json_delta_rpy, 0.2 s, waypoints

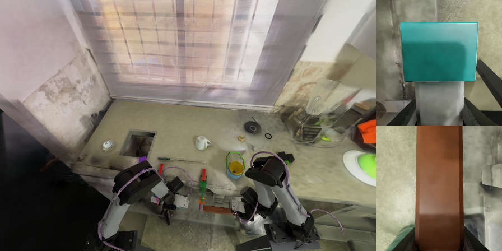R 120 -221 -144, 3 39 -92, 98 -18 -4, 30. L 184 137 -128, 3 -17 -98, -98 20 -6, 30. Camera -79 64 875, 64 -3 -77, -4 -100 0

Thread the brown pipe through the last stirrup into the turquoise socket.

{"right": {"position": {"x": 6.2, "y": 4.8, "z": 7.5}, "rotation": {"roll": 2.1, "pitch": -2.2, "yaw": -0.5}, "grip": 0.21}, "left": {"position": {"x": 0.1, "y": 0.0, "z": 0.0}, "grip": 0.21}}
